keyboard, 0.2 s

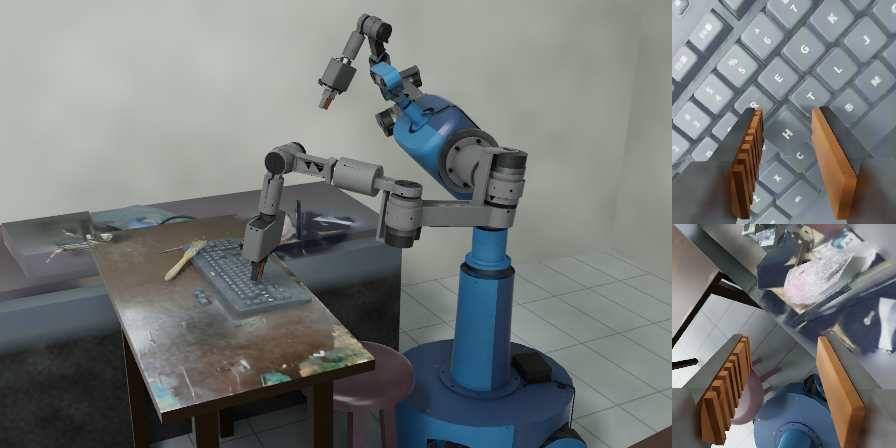R -38 474 2442, -45 89 -10, 37 29 88, 30. L -191 735 1664, -20 98 7, 33 0 94, 21. Base. Camera 784, 0 34 94, 100 0 0

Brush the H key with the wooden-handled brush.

R> x2 L> f2 x4
